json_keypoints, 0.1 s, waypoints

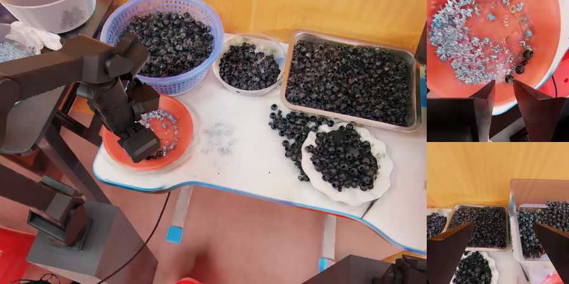R 349 -309 298, 79 -2 -61, -1 -100 2, 86. L 195 238 44, -8 -11 -99, -62 -77 13, 25. Camera -123 -3 712, 47 10 -88, 21 -98 0
{"right": {"points": [254.0, -307.0, 370.8, 349.7, -256.2, 296.8, 348.9, -362.2, 299.1]}, "left": {"points": [204.5, 250.6, 163.0, 181.3, 220.6, 47.0, 209.3, 255.2, 41.1]}}

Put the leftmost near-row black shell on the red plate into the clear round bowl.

{"right": {"points": [253.9, -307.0, 371.1, 349.8, -256.4, 297.2, 348.9, -362.4, 299.5]}, "left": {"points": [205.7, 254.0, 170.8, 175.2, 219.0, 57.9, 203.3, 253.2, 48.7]}}
